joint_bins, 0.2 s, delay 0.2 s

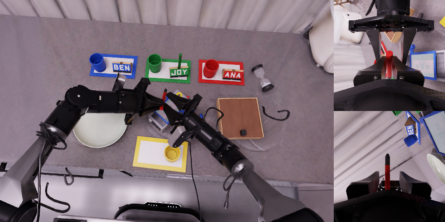R joints 23 103 -51 -36 -53 -31, 411 -20 162, 65 76 -1, -44 37 -82, 39. L joints -17 105 -86 -64 56 -23, 389 7 189, 21 -85 -49, -43 37 -82, 9. Camera 152 -26 762, 35 1 -94, 5 -100 1

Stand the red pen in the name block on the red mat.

128 128 128 129 128 128 105 128 128 128 128 128 128 0
